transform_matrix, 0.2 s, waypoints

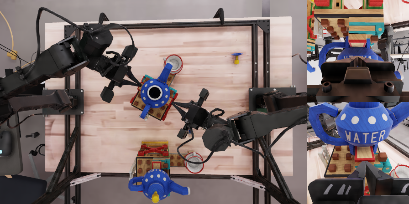R -9 -34 253, 43 81 -40, 88 -48 -1, 0. L 58 88 287, -41 -76 -50, 88 -47 0, 0. Camera -2 8 850, 0 5 -100, 0 -100 -5
right matrix: 0.201 0.878 0.434 -0.009 0.349 -0.478 0.806 -0.034 0.915 -0.010 -0.403 0.253; gripper: 0.000
left matrix: 0.235 0.881 -0.411 0.058 0.445 -0.473 -0.760 0.088 -0.864 -0.004 -0.503 0.287; gripper: 0.000

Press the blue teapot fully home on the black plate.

right matrix: 0.207 0.874 0.440 -0.014 0.341 -0.486 0.805 -0.042 0.917 -0.017 -0.399 0.252
left matrix: 0.234 0.881 -0.410 0.063 0.444 -0.472 -0.761 0.095 -0.865 -0.004 -0.502 0.286
